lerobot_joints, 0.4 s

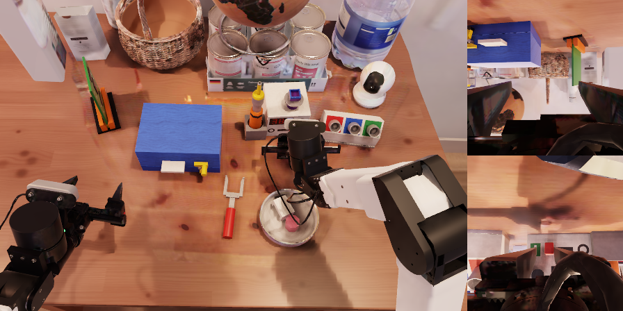R joints 22 121 58 29 21 11, 487 -143 32, 85 1 -53, -1 100 -1, 25. L joints -10 49 15 10 -1 -1, 295 256 135, 90 -12 -42, 13 99 1, 86. Camera 4 -3 778, 49 1 -87, 3 -100 1
{"right_j1.pos": 22.4, "right_j2.pos": 121.3, "right_j3.pos": 58.4, "right_j4.pos": 28.7, "right_j5.pos": 20.6, "right_j6.pos": 11.5, "right_grip.pos": 28, "left_j1.pos": -10.4, "left_j2.pos": 48.7, "left_j3.pos": 14.6, "left_j4.pos": 9.6, "left_j5.pos": -0.7, "left_j6.pos": -1.1, "left_grip.pos": 99}

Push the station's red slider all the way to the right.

{"right_j1.pos": 20.6, "right_j2.pos": 99.3, "right_j3.pos": 40.0, "right_j4.pos": 28.6, "right_j5.pos": 12.7, "right_j6.pos": 5.8, "right_grip.pos": 86, "left_j1.pos": -10.4, "left_j2.pos": 48.7, "left_j3.pos": 14.6, "left_j4.pos": 9.6, "left_j5.pos": -0.7, "left_j6.pos": -1.1, "left_grip.pos": 100}
